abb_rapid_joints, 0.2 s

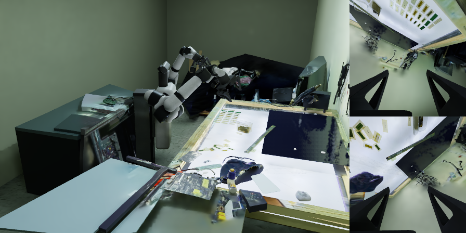R joints 20 98 86 -111 29 -25 -94, 451 -308 320, 59 13 -80, 56 64 52, 89. L joints 47 94 134 -113 34 -50 -99, 324 268 350, 81 -5 -58, -17 94 -31, 89. Torso joints 636. Base. Camera 274 -1937 781, -8 94 -34, 100 9 0
T_ROB_R: MoveAbsJ [19.9,97.7,86.3,-111.1,29.0,-24.7,-94.1], vmax, fine, tool0;
T_ROB_R: g_MoveTo 89.3;
T_ROB_L: MoveAbsJ [47.1,93.8,134.1,-112.6,34.0,-49.8,-99.3], vmax, fine, tool0;
T_ROB_L: g_MoveTo 88.9;
Set_torso [636.3];
Set_base [0.0,0.0,0.0];

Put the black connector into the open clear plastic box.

T_ROB_R: MoveAbsJ [13.6,98.4,75.8,-111.1,28.6,-19.1,-92.9], vmax, fine, tool0;
Set_base [-0.1,0.0,0.0];
